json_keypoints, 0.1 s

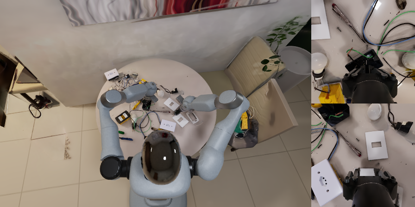R 494 -162 49, 21 18 -96, 66 -75 0, 44. L 579 94 47, 12 12 -99, -70 72 0, 13. Camera -115 18 1378, 46 0 -89, -1 -100 0
{"right": {"points": [469.2, -184.0, 163.8, 473.1, -137.7, 48.6, 515.3, -185.9, 48.5]}, "left": {"points": [565.1, 79.8, 165.7, 568.0, 105.8, 47.4, 590.7, 82.5, 47.3]}}

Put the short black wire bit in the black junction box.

{"right": {"points": [469.3, -184.0, 163.8, 473.2, -137.8, 48.6, 515.3, -185.8, 48.5]}, "left": {"points": [549.4, 73.7, 196.3, 551.8, 98.0, 77.7, 572.1, 72.1, 77.3]}}
